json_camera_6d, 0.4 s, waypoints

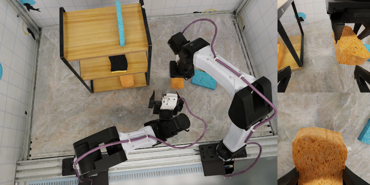R 177 -78 839, -4 27 96, 100 3 3, 41. L 116 4 793, 6 -81 58, 100 7 0, 95. Camera 873, -1 -32 -95
{"right": {"position": [0.177, -0.078, 0.839], "rotation": [0.017, -0.962, 0.274, 0.999, 0.026, 0.031], "gripper": 0.041}, "left": {"position": [0.116, 0.004, 0.793], "rotation": [0.040, -0.577, -0.816, 0.997, 0.073, -0.002], "gripper": 0.095}}

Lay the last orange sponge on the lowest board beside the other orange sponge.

{"right": {"position": [0.150, -0.072, 0.844], "rotation": [0.085, -0.946, 0.313, 0.995, 0.097, 0.023], "gripper": 0.030}, "left": {"position": [0.130, 0.010, 0.803], "rotation": [0.092, -0.579, -0.810, 0.994, 0.100, 0.041], "gripper": 0.096}}
